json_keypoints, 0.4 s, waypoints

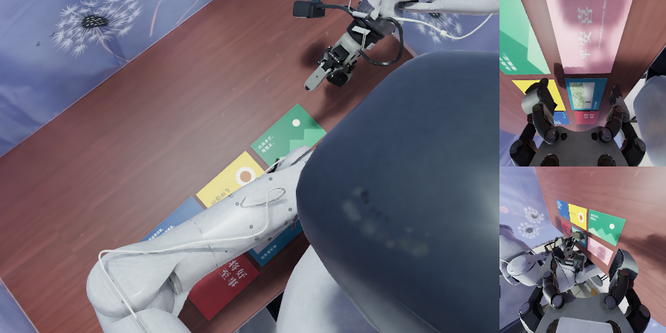R 326 -215 154, -1 77 -64, 1 -64 -77, 102. L 194 -52 33, 0 0 -100, -100 0 0, 102. Camera 171 98 1064, 13 -12 -98, -67 -74 0
{"right": {"points": [327.0, -307.2, 230.6, 325.7, -176.0, 200.9, 326.4, -253.6, 107.2]}, "left": {"points": [194.3, -51.5, 152.6, 133.6, -51.8, 32.5, 255.2, -52.0, 32.6]}}

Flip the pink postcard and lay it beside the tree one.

{"right": {"points": [327.1, -307.2, 230.6, 325.8, -175.7, 201.2, 326.5, -253.8, 106.9]}, "left": {"points": [231.3, 91.6, 216.3, 170.3, 91.6, 96.3, 292.4, 91.6, 96.4]}}
